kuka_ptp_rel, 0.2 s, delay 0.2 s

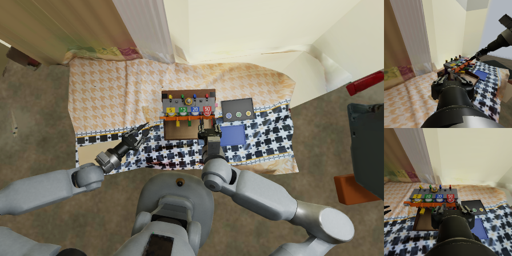R joints -1 44 -58 122 107 -16 67, 509 -81 188, 70 15 -70, 21 -98 0, 38. L joints -29 -10 119 -127 -64 -20 -24, 435 157 190, 78 -52 -35, -55 -83 0, 23. Camera 364 -40 1082, 10 2 -99, 18 -98 0

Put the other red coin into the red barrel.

R: PTP_REL {A1 0.16, A2 0.08, A3 0.10, A4 -0.27, A5 0.55, A6 -0.21, A7 -0.09}
R: GRIP(0.0)
L: GRIP(22.2)
